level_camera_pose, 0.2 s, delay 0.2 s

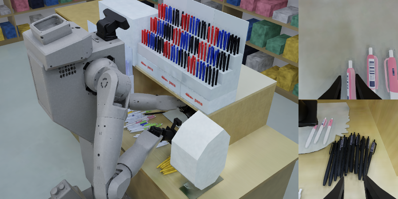R 177 1201 1385, 72 50 47, 54 0 -84, 27. L 309 1285 1643, 51 81 29, 50 0 -87, 20. Camera 1306, 0 56 83, 100 0 0
R544800596572550547554500416027 L577821661551581529550500413020

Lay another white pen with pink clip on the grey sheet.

L576819660550581529550500413021
